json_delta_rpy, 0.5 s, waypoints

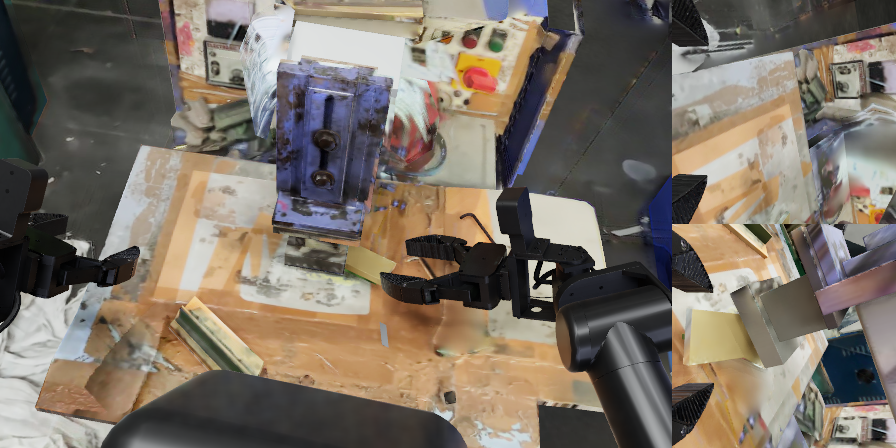R 541 -72 53, 25 87 -42, 90 -37 -24, 80. L 476 324 95, 76 -24 -60, -28 -96 2, 105. Camera -6 -10 841, 60 3 -80, 15 -99 7

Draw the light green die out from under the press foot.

{"right": {"position": {"x": 11.3, "y": 29.1, "z": -14.2}, "rotation": {"roll": 2.4, "pitch": 8.6, "yaw": -1.2}, "grip": 0.77}}
